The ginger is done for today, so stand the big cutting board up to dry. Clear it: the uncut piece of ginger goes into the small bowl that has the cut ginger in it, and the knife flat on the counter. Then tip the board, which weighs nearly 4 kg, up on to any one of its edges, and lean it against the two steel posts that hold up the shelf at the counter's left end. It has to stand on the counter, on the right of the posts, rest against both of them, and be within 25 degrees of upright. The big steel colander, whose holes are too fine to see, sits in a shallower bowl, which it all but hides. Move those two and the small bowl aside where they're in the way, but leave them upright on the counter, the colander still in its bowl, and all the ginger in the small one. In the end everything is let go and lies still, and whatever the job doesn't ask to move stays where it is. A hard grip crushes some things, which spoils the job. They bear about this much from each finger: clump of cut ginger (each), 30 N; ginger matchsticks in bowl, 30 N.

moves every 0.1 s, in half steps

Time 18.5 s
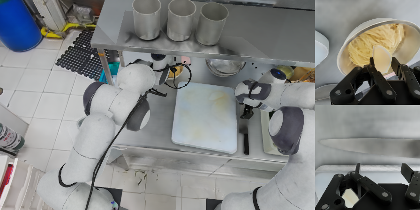C562 R620758380493600501485500401083e598617294 L521749453522585548433477571041e468646328

L500496496
L500498496
L500498496
L500498496
L500498496
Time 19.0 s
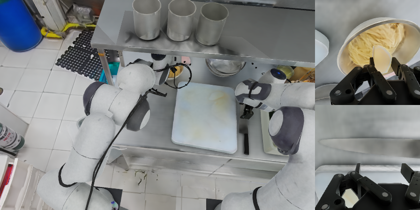C562 R620758380493600501485500401083e598617294 L521749453522585548433477570041e468646328

L498498496
L498498496
R500510500 L498498496500500500514
R500522500 L498498496500500500513
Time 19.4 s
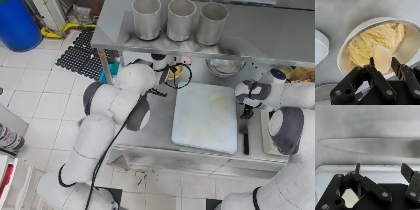C562 R620758380493600501485500401083e598618294 L521749453522585548432477570044e468646328

R498538500 L495480488500500500513
R496552500 L493464482500500500507
R490556501 L479452451
R486554503 L464446420
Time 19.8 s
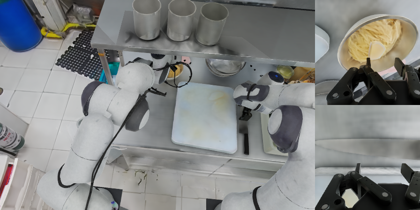C562 R619763379493600501485500401083e599619296 L521745452522584549432477570054e467642326

R478542504 L445462376
R474528504 L431476341
R470518502 L429492313490504495500
R468512500 L430500298481510491500
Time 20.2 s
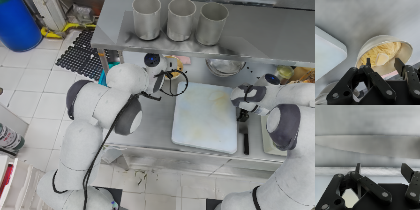C562 R617766379493600502486501401083e599620298 L514742433523586546432481571054e460628317

R462512499 L435500296473516484500
R450512496 L436496308471518482500
R450510496 L446494361479514487500
R433512493 L441500370477516488500
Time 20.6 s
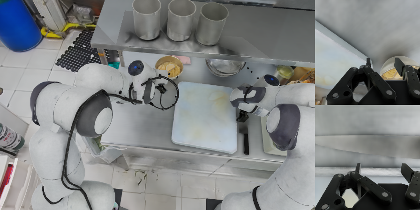C562 R616766380493600503485502401083e599620298 L507742407534589530436498577054e443617310

R433510493 L458502411483512491500
R417510488 L454504391477514486500
R396510481 L431504377467504484500
R380508476494502500500 L410504358457496481500
